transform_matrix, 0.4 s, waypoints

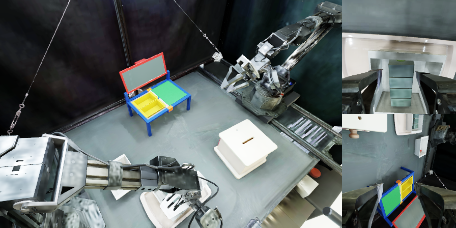R 41 -192 238, 14 71 -69, 1 69 72, 54. L -114 139 51, 13 0 -99, -9 100 -1, 51. Camera -246 265 681, 53 -38 -76, -59 -81 0
right matrix: -0.990 0.009 0.141 0.041 0.108 0.694 0.712 -0.192 -0.091 0.720 -0.688 0.238; gripper: 0.054
left matrix: -0.987 -0.090 0.131 -0.114 -0.091 0.996 0.004 0.139 -0.131 -0.008 -0.991 0.051; gripper: 0.051

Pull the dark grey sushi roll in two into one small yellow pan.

right matrix: -0.990 -0.007 0.138 0.024 0.093 0.705 0.703 -0.121 -0.102 0.709 -0.698 0.218
left matrix: -0.985 -0.109 0.136 -0.109 -0.107 0.994 0.016 0.142 -0.137 0.001 -0.991 0.044; gripper: 0.052
